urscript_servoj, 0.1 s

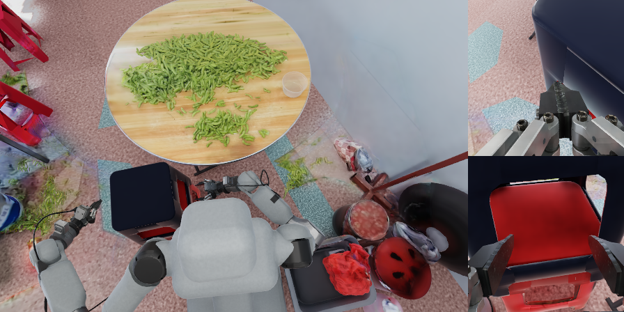R joints -58 67 -7 101 -3 -18 -53, 305 143 649, 4 86 -51, 100 -3 2, 71. L joints 123 -48 -91 -97 -30 5 59, 274 569 769, 72 -25 -64, -45 -88 -17, 0. Camera -6 -40 1935, 36 -2 -93, -9 -100 -1
servoj([-1.0074, 1.1666, -0.1282, 1.7669, -0.0533, -0.3056, -0.9267]) # right
rq_move(75) # right
servoj([2.1461, -0.8375, -1.5816, -1.6889, -0.5318, 0.0807, 1.0326]) # left
rq_move(255) # left

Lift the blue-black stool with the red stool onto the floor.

servoj([-0.9403, 1.2119, -0.1735, 1.6949, -0.0715, -0.3078, -0.9620]) # right
rq_move(78) # right
servoj([2.1576, -0.8321, -1.5742, -1.6901, -0.5166, 0.0833, 1.0320]) # left
